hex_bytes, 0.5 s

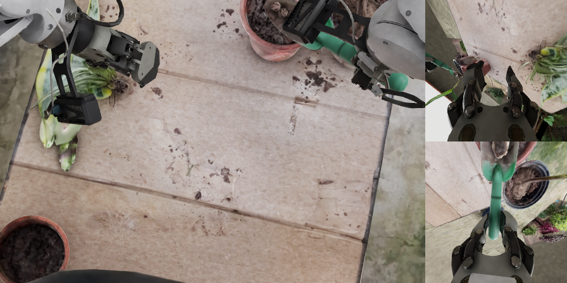R 210 826 277, 0 99 15, 54 -13 83, 23. L -110 907 294, 62 77 -16, -75 64 19, 45. Camera 1024, 0 98 20, 100 0 0

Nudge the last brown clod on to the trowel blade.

85E90578F57D61A69DFFF8037FC803800800800A06
